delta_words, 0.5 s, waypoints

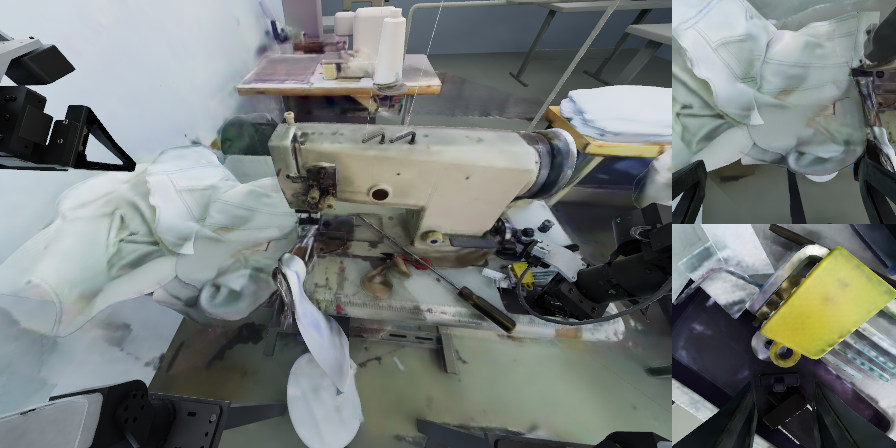R 413 465 166, -12 98 16, 80 -1 60, 39. L -329 153 240, 5 87 49, 100 -1 -9, 98. Camera 476, -4 78 63, 100 5 0

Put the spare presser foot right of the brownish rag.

R left 1 down 10 away 1 cw 1 tipleft 1 open 1 L right 0
